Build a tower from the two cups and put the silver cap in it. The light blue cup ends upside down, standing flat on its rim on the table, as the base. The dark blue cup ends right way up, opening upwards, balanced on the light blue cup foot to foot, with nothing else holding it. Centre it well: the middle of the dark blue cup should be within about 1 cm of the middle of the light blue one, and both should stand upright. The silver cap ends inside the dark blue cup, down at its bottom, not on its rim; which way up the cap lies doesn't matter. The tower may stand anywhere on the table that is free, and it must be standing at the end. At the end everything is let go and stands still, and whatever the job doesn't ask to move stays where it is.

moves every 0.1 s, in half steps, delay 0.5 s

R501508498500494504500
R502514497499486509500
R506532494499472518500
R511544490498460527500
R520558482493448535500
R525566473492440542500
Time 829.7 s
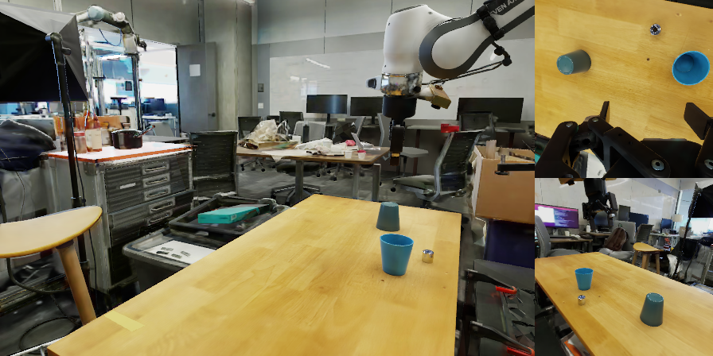C512 R583536468508597524469525408087e671433388

R527570470488434544500
R527570467485432545500
R520568466481432544500
R515566467481432544500
R509560468477430542500
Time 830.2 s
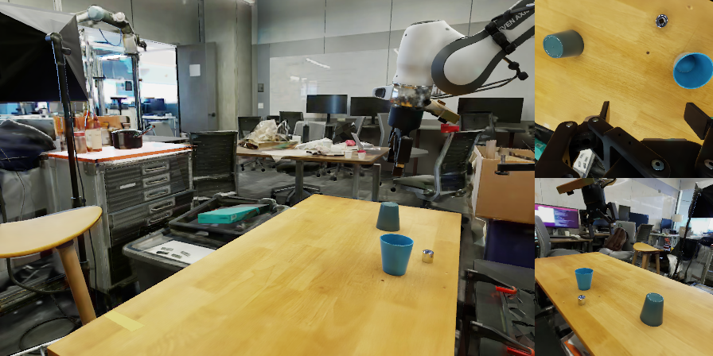C512 R584546469490597521488520403087e677434390

R504556470475430541500
R497548470474430540500
R493540473471430536500
R486528480470434531500
R483518485471440529500
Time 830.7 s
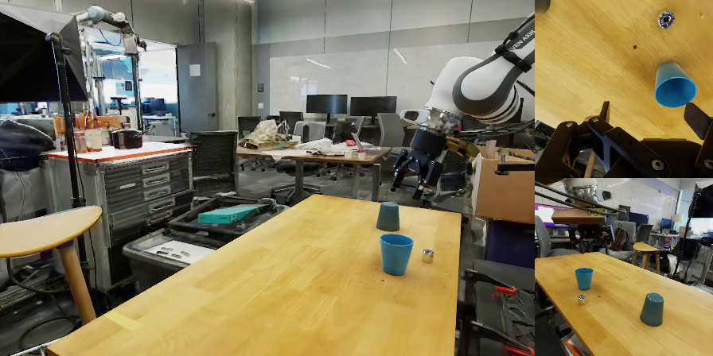C512 R590561465463593498526509404087e689438403

R481508493477452523500
R481500496480462518500
R484494500486476515500
R486490503491486511500
R491490504495494509500
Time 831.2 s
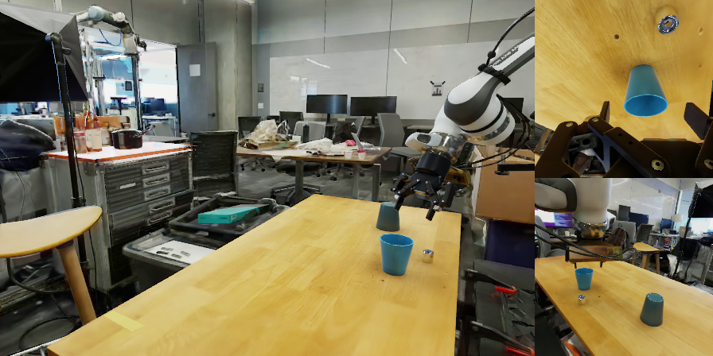C512 R592572459455582465562501422087e697446423

R495490504496496507500
R495490504496498507500
R495492504497498505500
R495492504497500505500
R495494501
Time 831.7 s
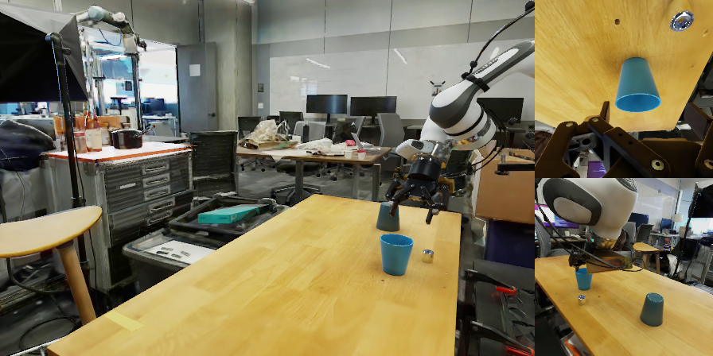C512 R590573458456576452574499432087e696451434

R496496500
hold
hold
hold
hold
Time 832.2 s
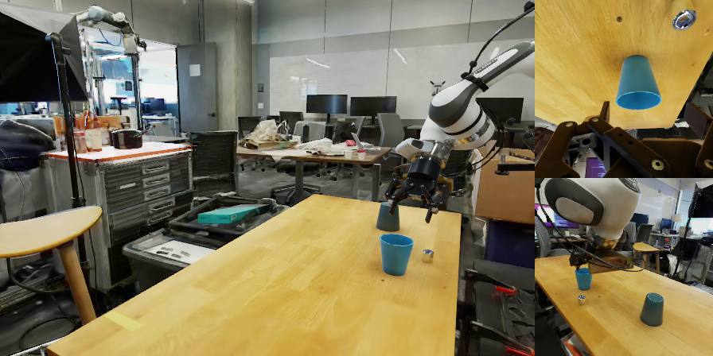C512 R590572458455575451574500433087e697452434

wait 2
R494512494
R489524487
R474548469
R460568458
R453576449
R453574446
R459562455
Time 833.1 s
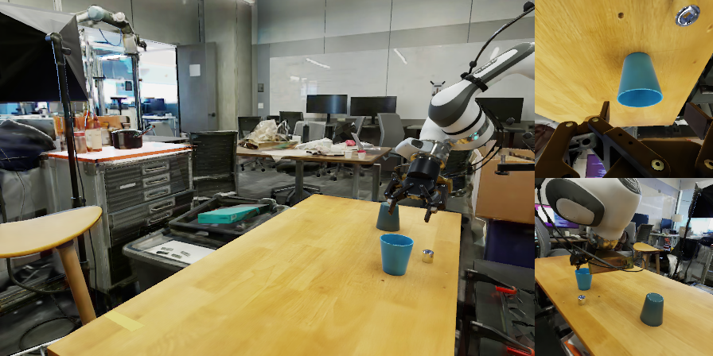C512 R589573457455574449574499433087e695453437

R468552464
R473540475
R479532481
R484520488
R490512494
